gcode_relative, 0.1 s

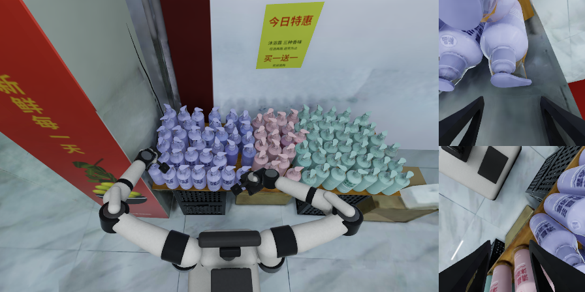R 292 -117 239, -7 12 -99, 86 50 0, 48. L 458 392 246, 23 37 -90, -84 54 1, 70. Camera -126 30 1308, 53 -1 -85, -2 -100 0

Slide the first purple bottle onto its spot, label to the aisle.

T1 G91 G1 X-1.1 Y0.5 Z0.4 A0.0 B0.0 C0.0 S48.7
T2 G91 G1 X0.0 Y0.0 Z0.0 A0.0 B0.0 C0.0 S70.9
